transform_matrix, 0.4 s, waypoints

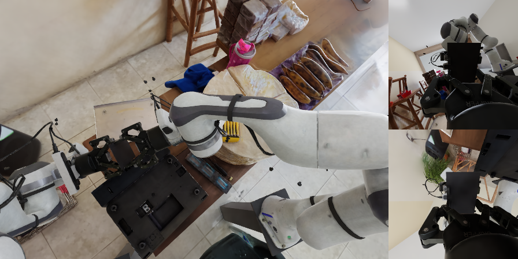R 399 191 293, -3 94 -35, -90 -18 -40, 78. L 414 177 264, -3 -95 31, -90 -11 -42, 77. Camera 224 100 914, 28 -25 -93, -32 -93 15
right matrix: 0.439 -0.898 -0.030 0.399 -0.305 -0.180 0.935 0.191 -0.845 -0.402 -0.353 0.293; gripper: 0.078
left matrix: -0.430 -0.902 -0.033 0.414 0.296 -0.106 -0.949 0.177 0.853 -0.418 0.312 0.264; gripper: 0.077

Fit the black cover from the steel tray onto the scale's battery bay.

right matrix: 0.436 -0.900 -0.032 0.399 -0.302 -0.179 0.936 0.191 -0.848 -0.398 -0.349 0.293; gripper: 0.064
left matrix: -0.429 -0.903 -0.033 0.414 0.296 -0.106 -0.949 0.176 0.853 -0.417 0.313 0.264; gripper: 0.088
